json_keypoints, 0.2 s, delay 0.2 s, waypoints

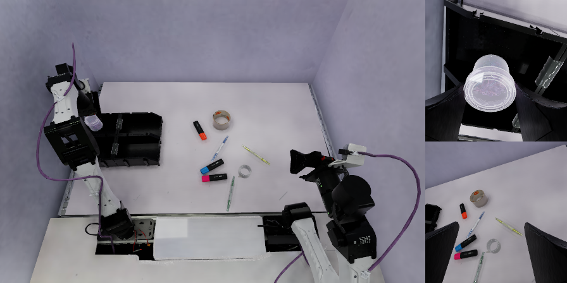R 140 -288 331, 99 4 -10, 0 -93 -36, 82. L 428 480 128, 28 9 -95, 27 -96 -2, 57. Camera -179 10 955, 51 -3 -86, -3 -100 2
{"right": {"points": [20.3, -293.0, 343.6, 139.5, -240.3, 349.5, 139.6, -335.6, 312.5]}, "left": {"points": [394.5, 468.3, 242.9, 438.7, 442.4, 127.7, 418.1, 516.7, 128.9]}}

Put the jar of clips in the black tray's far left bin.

{"right": {"points": [20.3, -293.0, 343.6, 139.4, -240.3, 349.7, 139.6, -335.6, 312.7]}, "left": {"points": [395.8, 467.1, 185.3, 438.7, 459.5, 72.0, 430.5, 494.9, 72.4]}}
